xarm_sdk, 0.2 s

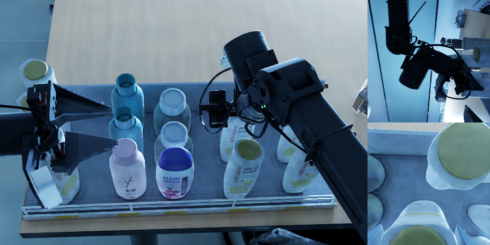R 453 -140 174, 43 2 -90, 6 -100 1, 62. L 327 81 329, 7 -100 0, -1 0 -100, 84. Camera 5 1 872, 52 -4 -85, -1 -100 4
right.set_servo_cartesian([453.1, -139.5, 173.7, 179.4, -25.3, 3.7])
right.set_gripper_position(619)
left.set_servo_cartesian([327.1, 80.9, 329.2, -90.1, -0.3, -175.9])
left.set_gripper_position(839)

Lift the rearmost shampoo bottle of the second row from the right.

right.set_servo_cartesian([458.0, -140.8, 198.8, 179.3, -26.0, 1.9])
left.set_gripper_position(850)
